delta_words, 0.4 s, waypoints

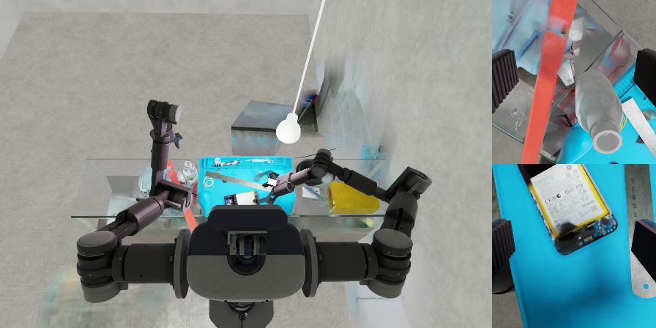R 97 1249 492, -57 82 4, 24 12 96, 75. L -314 1160 651, -4 100 4, 76 0 65, 74. Camera 1334, 2 89 46, 100 -2 0

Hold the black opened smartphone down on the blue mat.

R right 0 L right 161 down 10 away 33 tipaway 4 cw 2 tipright 2
